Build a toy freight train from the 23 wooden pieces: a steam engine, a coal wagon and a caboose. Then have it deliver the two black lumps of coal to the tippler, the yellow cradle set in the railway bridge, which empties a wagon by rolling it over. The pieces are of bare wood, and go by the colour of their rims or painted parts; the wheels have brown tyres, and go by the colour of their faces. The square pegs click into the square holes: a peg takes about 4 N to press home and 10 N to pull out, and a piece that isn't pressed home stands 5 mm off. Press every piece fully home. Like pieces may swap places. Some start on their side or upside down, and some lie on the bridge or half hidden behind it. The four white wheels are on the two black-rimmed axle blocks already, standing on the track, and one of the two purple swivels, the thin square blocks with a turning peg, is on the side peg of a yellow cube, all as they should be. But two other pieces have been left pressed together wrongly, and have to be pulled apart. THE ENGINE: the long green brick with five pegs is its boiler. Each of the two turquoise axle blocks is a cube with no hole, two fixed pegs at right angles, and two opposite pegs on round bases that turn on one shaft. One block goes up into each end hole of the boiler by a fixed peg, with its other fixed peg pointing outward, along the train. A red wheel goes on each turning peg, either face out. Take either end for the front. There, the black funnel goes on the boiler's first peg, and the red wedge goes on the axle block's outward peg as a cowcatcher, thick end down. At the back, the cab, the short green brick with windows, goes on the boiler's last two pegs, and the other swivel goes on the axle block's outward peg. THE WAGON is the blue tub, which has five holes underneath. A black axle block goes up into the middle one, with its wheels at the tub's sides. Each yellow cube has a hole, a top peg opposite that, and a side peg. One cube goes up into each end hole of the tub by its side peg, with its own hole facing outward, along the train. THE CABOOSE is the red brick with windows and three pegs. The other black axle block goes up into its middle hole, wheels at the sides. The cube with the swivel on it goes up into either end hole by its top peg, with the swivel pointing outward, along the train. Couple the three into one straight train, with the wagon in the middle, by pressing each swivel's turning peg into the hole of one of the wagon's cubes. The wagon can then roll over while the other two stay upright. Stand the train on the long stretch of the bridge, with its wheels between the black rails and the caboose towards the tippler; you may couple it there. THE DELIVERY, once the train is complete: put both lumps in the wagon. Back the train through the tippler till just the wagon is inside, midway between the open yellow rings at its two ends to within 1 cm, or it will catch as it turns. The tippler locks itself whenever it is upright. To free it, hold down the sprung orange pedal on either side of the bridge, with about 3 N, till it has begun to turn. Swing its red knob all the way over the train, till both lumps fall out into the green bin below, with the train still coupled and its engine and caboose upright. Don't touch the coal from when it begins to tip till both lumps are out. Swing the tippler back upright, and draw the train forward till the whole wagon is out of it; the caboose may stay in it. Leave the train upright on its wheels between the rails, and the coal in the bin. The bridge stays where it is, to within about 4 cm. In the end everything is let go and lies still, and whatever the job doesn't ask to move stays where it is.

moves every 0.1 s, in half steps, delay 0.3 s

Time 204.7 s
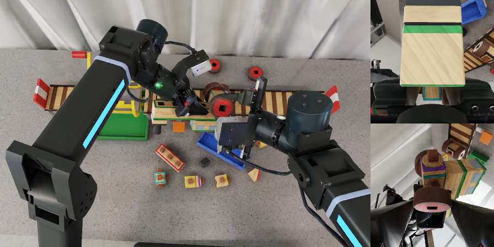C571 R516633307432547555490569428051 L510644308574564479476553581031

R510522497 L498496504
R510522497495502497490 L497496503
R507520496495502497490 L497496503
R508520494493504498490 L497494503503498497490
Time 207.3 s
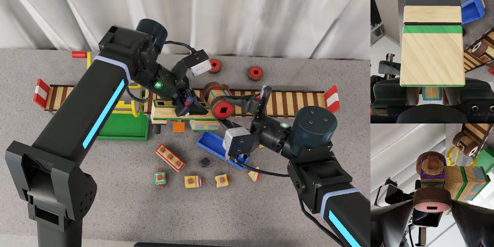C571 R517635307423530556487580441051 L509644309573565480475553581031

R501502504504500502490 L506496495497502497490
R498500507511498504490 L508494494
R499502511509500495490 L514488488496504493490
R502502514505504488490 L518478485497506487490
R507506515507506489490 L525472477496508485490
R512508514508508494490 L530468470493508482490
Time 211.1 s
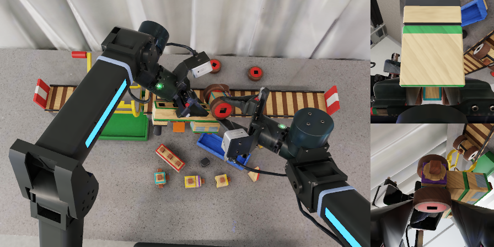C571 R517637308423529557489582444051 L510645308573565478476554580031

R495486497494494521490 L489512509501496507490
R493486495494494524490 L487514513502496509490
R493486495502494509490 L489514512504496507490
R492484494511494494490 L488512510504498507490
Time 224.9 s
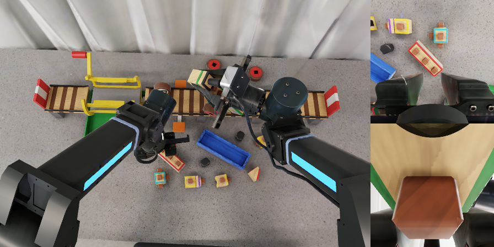C571 R504632324410505544458519411031 L482683292506600500401506489028

R500498500494498502490 L482512491498500510500
L484508493499500508500
L482506494499500508500
L482504494498498510500
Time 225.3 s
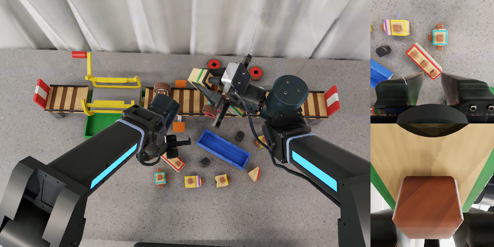C571 R504632325410506544457514411031 L482685291503600500401503489028

L482504494498498510500
L481504493498498510500
L488502495498498507500
L491502495
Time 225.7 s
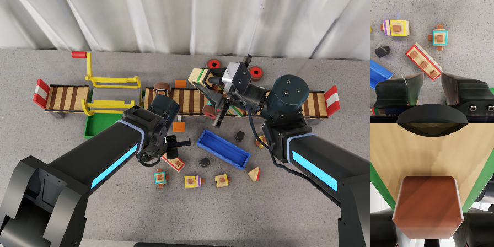C571 R504632325410506544457513410031 L482686291503600500401503489028

L495502497
hold
hold
hold
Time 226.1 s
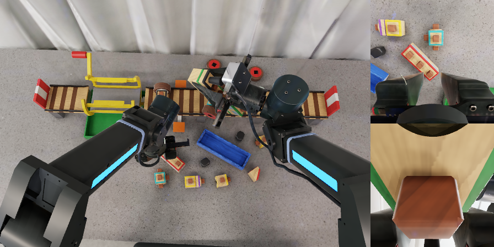C571 R504632325410506543458513410031 L480686291500600500401500488028

hold
L499510477500502500500
L500520456
L504524445502504499500
L509520454505504496500
L508528472505502496500
L508532488
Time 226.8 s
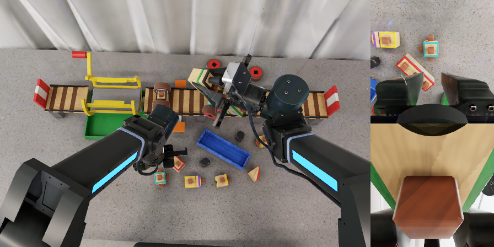C571 R504632325410506543458513410031 L479689284498600497401498489028

L509532495
L506524495
L506520498
L504516502
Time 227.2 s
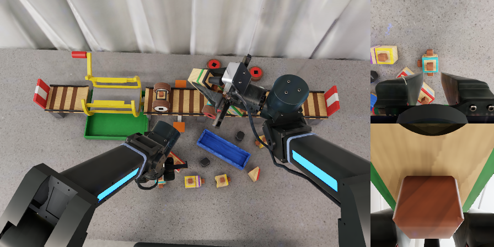C571 R504632325410506543458513410031 L479695278499600498401499490028

L505516503
L506514501
L506516501
L504516502
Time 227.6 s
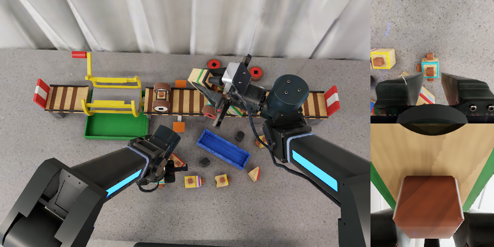C571 R504632325410506543458513410031 L479699277499600499401499490028

L504512502
L504504502
L503500500
L504500499500502500472
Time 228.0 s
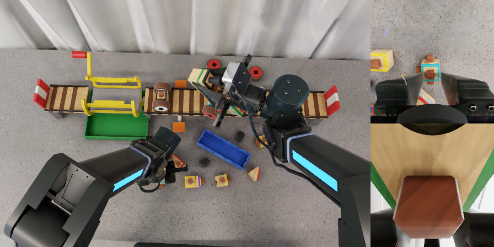C571 R504632325410506543458513410031 L479701277499600499401499490028

L504500499500502500472
L503500500500502500485
L503500500502502499487
L503500500500502500487
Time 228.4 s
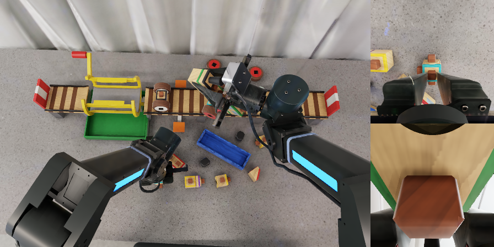C571 R504632325410506543458513410031 L479702277499600499401499490014

L503500500500502500487
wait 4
L501478502
L501458504500500497490
L497436515501506494490
L492428522502510493490
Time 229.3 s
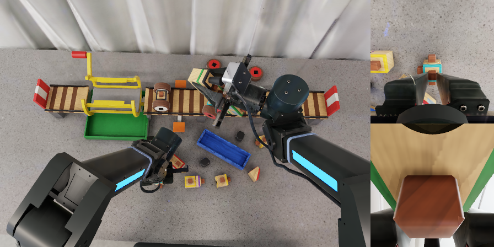C571 R504632325410506543458513410031 L479702277499600499400499491013

R484508490500496500490 L486430530502514490490
R469514482500490500490 L485432536504518489490
R462518477500490500490 L485440536504518489490
R469518479500490500490 L487440537505520488490
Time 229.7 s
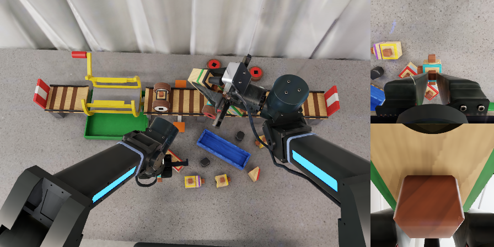C571 R504632325410506543458513410031 L480690281503600501400503495013

R475514482502494499490 L486438540506522485490
R476512484502494499490 L486436543506522485490
R476512484503494500490 L486434543506522485490
R480512485503494500490 L486434540506522485490
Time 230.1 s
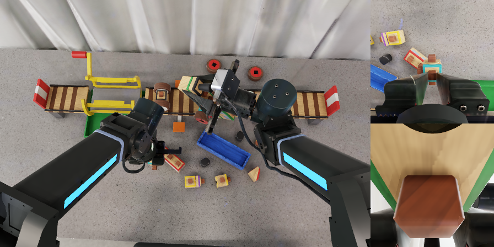C571 R498635321407506537464513408031 L477679288511599503401511506013

R480512485 L486434540504524483490
R480512485500494500490 L486434540506524482490
R477512485 L488436539504524483490
R481512487500496500490 L488440536506522485490
